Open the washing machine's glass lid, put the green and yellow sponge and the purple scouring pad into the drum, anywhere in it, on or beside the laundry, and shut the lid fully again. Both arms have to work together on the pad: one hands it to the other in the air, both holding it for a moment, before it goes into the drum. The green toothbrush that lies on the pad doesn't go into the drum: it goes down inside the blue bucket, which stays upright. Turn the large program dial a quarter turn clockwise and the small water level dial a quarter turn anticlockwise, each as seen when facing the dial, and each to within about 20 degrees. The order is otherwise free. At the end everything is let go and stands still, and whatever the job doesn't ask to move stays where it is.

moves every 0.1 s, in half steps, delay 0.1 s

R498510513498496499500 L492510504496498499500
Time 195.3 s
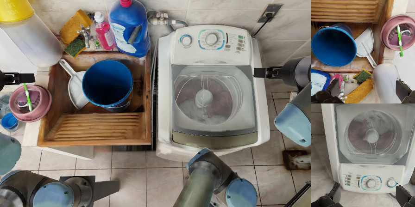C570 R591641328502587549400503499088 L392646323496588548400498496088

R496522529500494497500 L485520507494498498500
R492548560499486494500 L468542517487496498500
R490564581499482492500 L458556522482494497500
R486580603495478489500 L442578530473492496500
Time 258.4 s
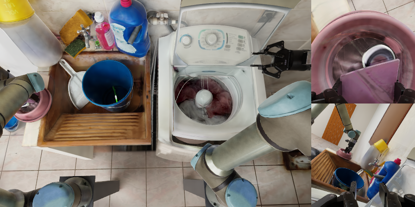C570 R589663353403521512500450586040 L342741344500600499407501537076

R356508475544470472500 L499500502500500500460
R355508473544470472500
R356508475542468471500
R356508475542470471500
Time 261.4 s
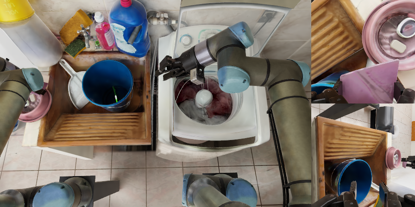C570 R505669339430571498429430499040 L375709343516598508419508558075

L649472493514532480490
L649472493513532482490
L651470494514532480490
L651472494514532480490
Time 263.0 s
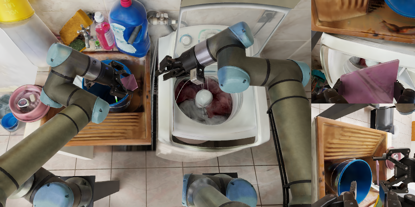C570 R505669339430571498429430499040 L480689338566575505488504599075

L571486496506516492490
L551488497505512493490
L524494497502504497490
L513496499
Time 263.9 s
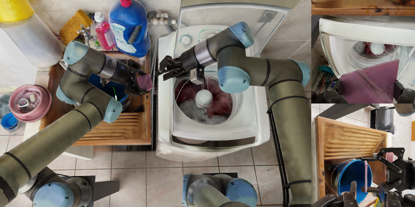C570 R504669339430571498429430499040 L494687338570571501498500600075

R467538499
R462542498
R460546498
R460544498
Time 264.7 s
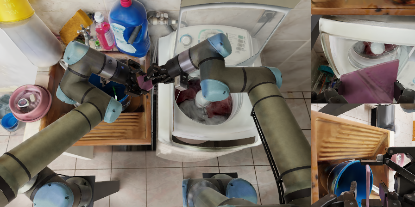C570 R493681338430571498429430499038 L494687337570571501498500600075

R500502500500500500462
R500502500500500500480
R500502500500500500495
R500502500500500500495
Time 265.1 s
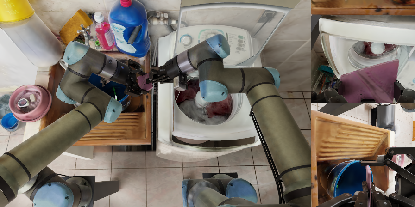C570 R493681338430571499429430499003 L494687337570571501498500600075

R500502500500500500495
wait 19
L500500500500500500514
L500500500500500500510
L500500500500500500510
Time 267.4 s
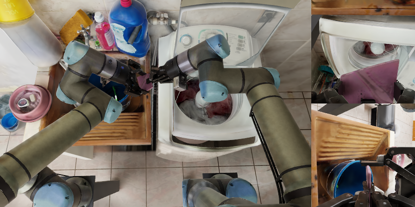C570 R493681338430571499429430499003 L494687337570571501498500600080

hold
hold
hold
hold
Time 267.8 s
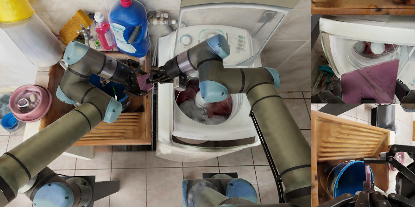C570 R493681338430571499429430499003 L494687337570571501498500600084

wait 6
L486486500
L471472499
L443454504497494493500
L427448507495488489500
R519498501 L418470516489472480500
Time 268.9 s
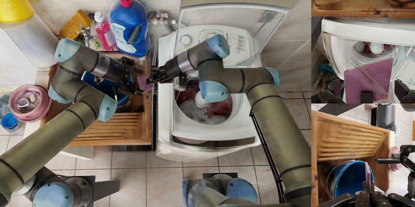C570 R493681338430571499429430499002 L485680338572569503495501600084

R536494501 L423498519487460474500
R579496502501498496497 L424524527483446466489
R607500504503496492497 L425530530481442465489
R634520509503488482497 L424536532478440462490
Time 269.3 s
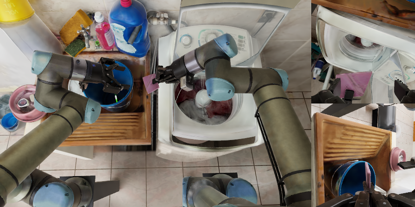C570 R502681338431572498428431498002 L473680342580557517471512595079

R634538511503482475497 L425536530479442461500
R636558512503476468497 L424538532479442461500
R633564513505476465497 L424536532480442462500
R633568513505476465497 L423536533480440462490
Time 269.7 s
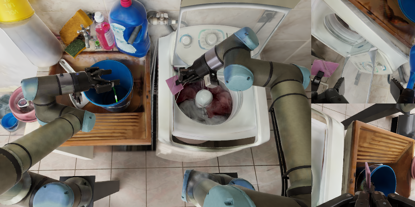C570 R526689340444582492419443488002 L459686348581540542444534576073

R633566513505476462497 L422538531479440461490
R633568513504474463498 L422538531479440461491
R633566513504474463498 L422538531479442461500
R633568513505474465498 L421538532480440462500
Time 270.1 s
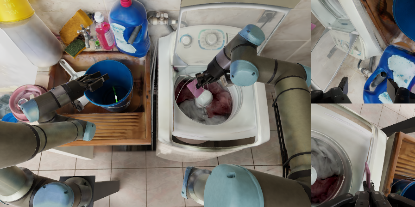C570 R550701342467593487411464473002 L445693354569528567432558545064

R634568511504476463497 L422538531479442461500
R627574511504476466498 L422538531480440462490
R621578509503478468498 L423538529480442462490
R599590506504482473497 L423540529480442462491
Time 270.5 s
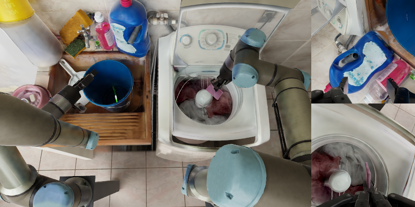C570 R574714344490599486411485458002 L430699360545523586438578512058

R585596504502486477498 L422538528479442461500
R559604500502490484498 L422538528479440461500
R546608498501492488497 L422538528480440462500
R525602496500496493498 L422542531480442462493
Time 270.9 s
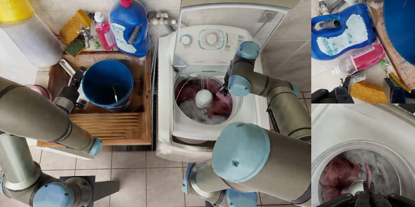C570 R589734345506599488414499449002 L413707366513528595465591478054

R518594495 L421544532480442462493
R508566496 L423556546482446463493
R503548495 L424566559484448467500
R501522498 L438576574488462475500
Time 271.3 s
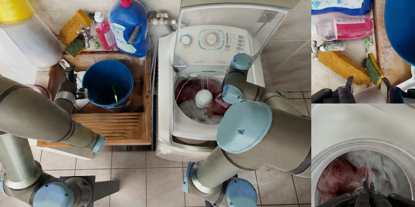C570 R591748344508599488414500449002 L399717374487539591498592460046

R501510498 L450578577492474484500
L466578579496488492500
L475578578498494496500
L481572572
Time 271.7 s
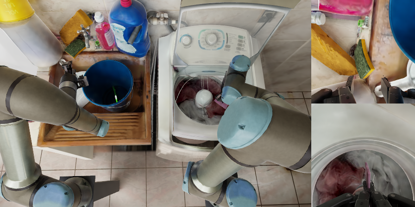C570 R591749344507599488414500449002 L392730388480544588510590458046

L484568567
L487548550
L492536536
L494518515
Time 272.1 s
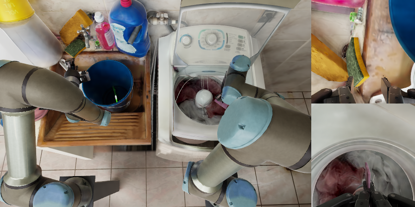C570 R591749344508599488414500449002 L390740398480543588510590458046

L498510506
hold
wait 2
R501518498 L494506515
R501534498 L489510534
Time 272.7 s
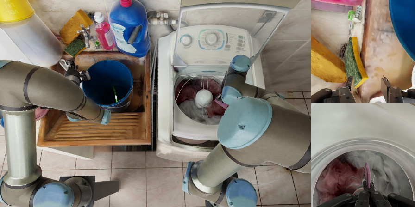C570 R591749344508599488414500449002 L389741399480544588510590458046

R505574493 L484512550
R504598491 L484514550
R506626487 L488512541
R505634489 L491512530
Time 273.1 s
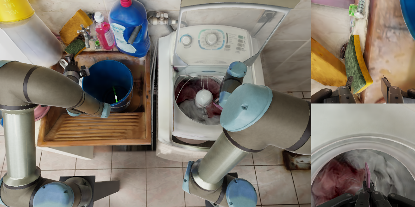C570 R592765343508599488414501449002 L387743408480544588510590458046

R506638487 L494510523
R505636486 L493510520
R504616488 L496508517
R502602490 L495506514
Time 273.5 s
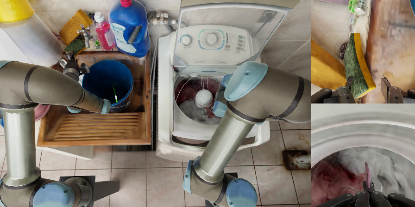C570 R593790341508599488414500449002 L386745412480544588510590458046

R505574493 L497504508
R505564493 L498502503
R502544497 L500502500499500502460
R500538497 L500502500499500502460
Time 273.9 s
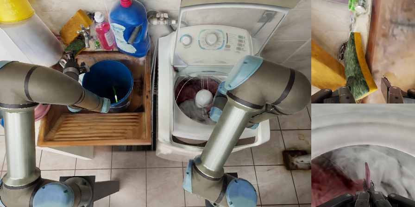C570 R594802340508599488414500449002 L385745413480544588510590457045

R500520497 L500502500500500500460
R501510498 L502500501500502500472
R500500500502498501530 L502500501500502500481
R500500500502498501530 L500500500500500500481
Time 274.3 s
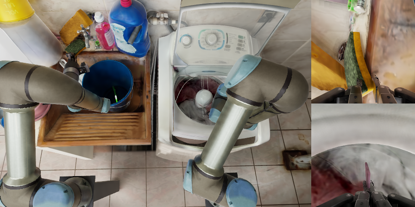C570 R594804340508599488414500449003 L385745413480544588509590457019

R498502499500500500529 L500500500500500500482
R500502500500500500515
hold
hold
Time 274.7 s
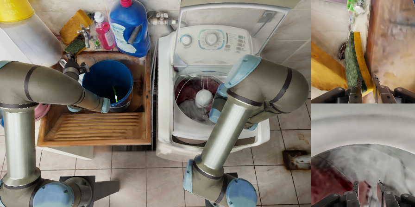C570 R594804340508599488414501448032 L385745413480544588509590457018

hold
hold
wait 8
R499482502
R498466503
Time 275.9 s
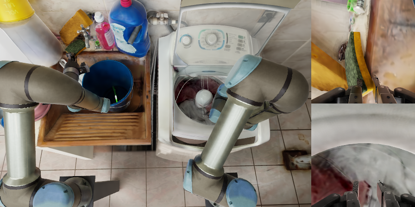C570 R594804340507599488415500448032 L385745413480544588509590457018

R495424507
R494400508
R492370511
R492366511
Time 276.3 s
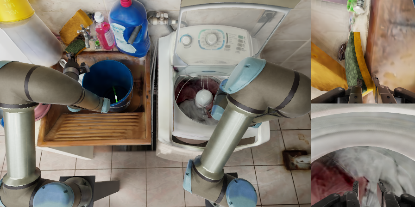C570 R593788341507599488415500448032 L385745413480544588509590457018

R491362513
R494368513
R494386513
R495404511
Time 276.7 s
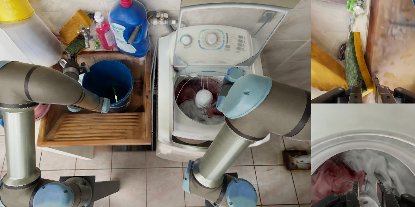C570 R592764343507599488415500448032 L385745413480544588509590457018

R496434509
R497452508
R499478504
R499490502
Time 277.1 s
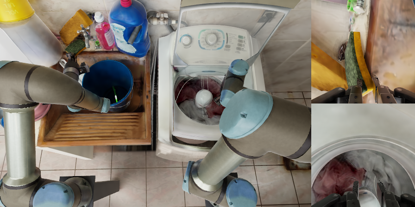C570 R592754343507599488415500448032 L385745413480544588509590457018

R500498503
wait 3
R498480503 L501494491
R498462503 L503486485
R497418508500502500500 L506478475
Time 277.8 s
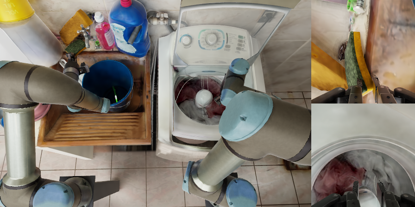C570 R591751344507599488415500448032 L385745411480544587509590457018

R496392509 L510474473
R504366515493512507500 L513466458
R513364516486520512500 L515458447
R529378521475538522508 L517452434
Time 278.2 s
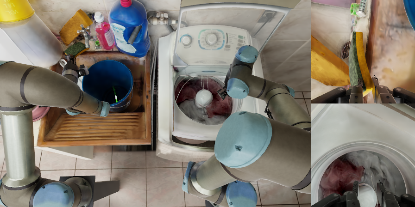C570 R592730346502599484411495454032 L387739404480544587509590457015

R538398519470546525508 L518452432501500498486
R547426521465552529507 L523444426501500498487
R547440521465552529500 L525438422501500498488
R548450522464554531500 L533420415501500498489
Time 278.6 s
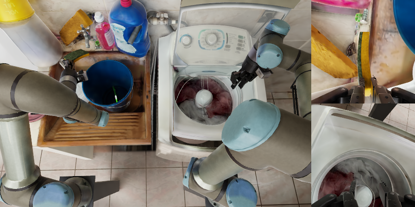C570 R599714350478592467405472486040 L391730390480545587509590456012

R548448522464554531500 L539408413501500498489
R548450522464554531500 L547396409
R547450521464554531500 L550394408
R548450522464554531500 L569404416494500501490
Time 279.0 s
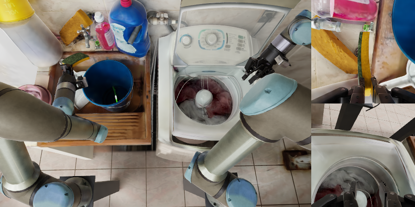C570 R608704354448576460414455526040 L398713374480545587510589456012

R548448522464554531500 L587416425490502500490
R549448525464554531500 L617444445481504499490
R549448525464554531500 L633466461475506497490
R549448525464554531500 L647488479470506498490
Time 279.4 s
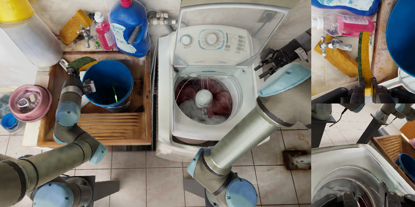C570 R617694358422554467440451563040 L417702362482554582508584446012

R550448523464554531500 L651496484467506499490
R552450524464554531500 L653502488467506499490
R550450526464552531500 L653502488465506497490
R550450526464552531500 L651502487465506497490
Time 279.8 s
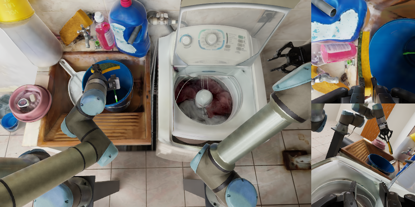C570 R626685362406531488475461589040 L445702360485571569506570429012

R550448526464554531500 L651504487465506497490
R552448527464554531500 L651504487467506499490
R552448527464554531500 L653506488467506499490
R548450539465550529500 L654504486467506499490
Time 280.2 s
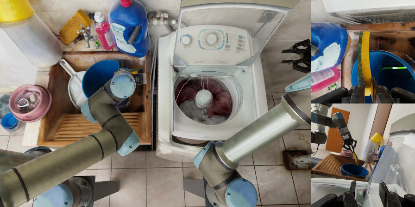C570 R635675367402512516513481597040 L472703357488585552504553415012

R546448549466548527500 L654506486465506497490
R532448576475536522500 L652504485465506497490
R522452594481528516500 L651506487464506499490
R504464606490514508500 L652504485466506500490
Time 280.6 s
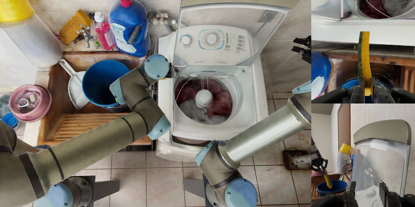C570 R642665380408503539539502592040 L500704355490594532501532405012

R496474603495508504500 L652504485467506499490
R491480596 L652504485465506497490
R491482589 L651506487465506497490
R493486566 L648512487466506500490
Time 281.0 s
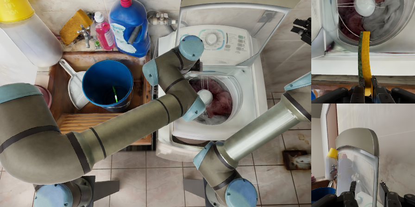C570 R641661396409503542542504591040 L524704352492599513498513401012

R495492545 L644518484468506500490
R498498520 L617544487474504499490
R498500510 L594564488478504499490
L556584493486502500490
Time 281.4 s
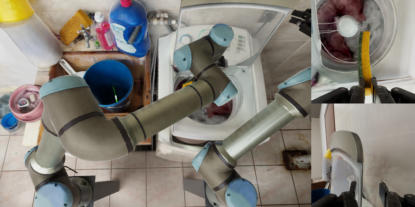C570 R640659404409503542542504591040 L548709350492600495495494400012

L538586495491502499490
L514570498
L506552499
L503524500
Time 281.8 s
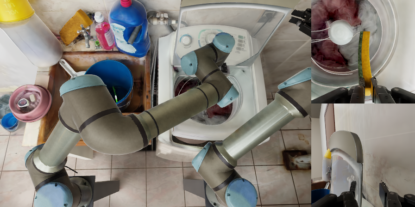C570 R640659404409502542542504591040 L554723349492599489494489401012

L502512501
hold
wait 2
L501520498
L501540498498500499490
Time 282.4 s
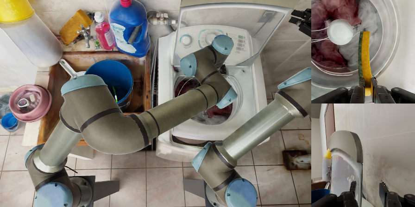C570 R640659404409502542542505591040 L554726349492599489494489401012

L501580496496502499490
L499602494491502499490
L499620494493502500490
L498620496494500498490
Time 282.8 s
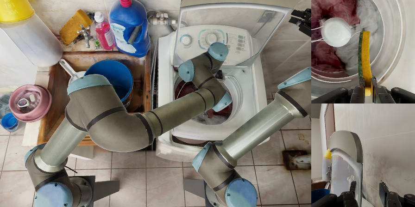C570 R640659404409502542542505591040 L554740349493599486493486401012

L500622497
L498622499
L498622499
L498622499
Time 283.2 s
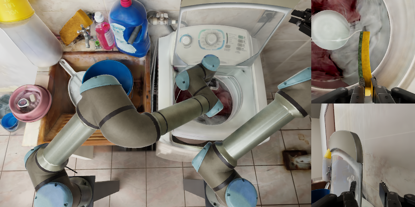C570 R640659404409502542542505591040 L554765348494599484493484402012

L498606499
L500592500
L500564500
L500550500
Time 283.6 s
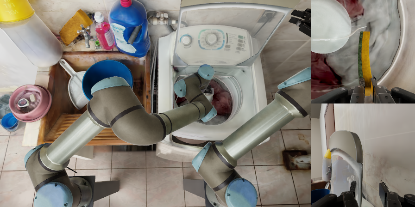C570 R640659404409502542542505591040 L554782348493599484493484402012

L502534501
L500534500
L502530501
L502530501
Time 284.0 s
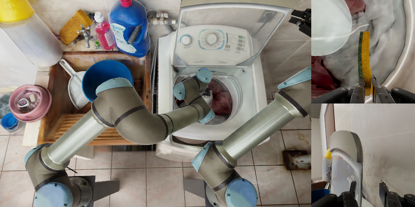C570 R640659404409502542542505591040 L554788348493599484493484402012

L502528501
L500524500
L500520500
L500518500
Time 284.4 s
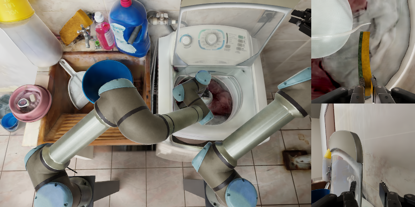C570 R640659404409502542542505591040 L554793348493599484493484402012

L500518500
L502518501
L502518501
L502518501
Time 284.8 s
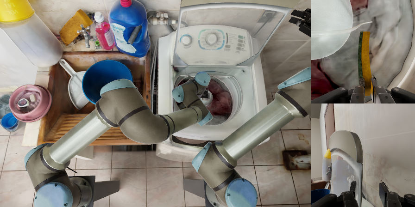C570 R640659404409502542542505591040 L554796348494599484493484402012

L500520500
L501522498
L500522497
L500522497
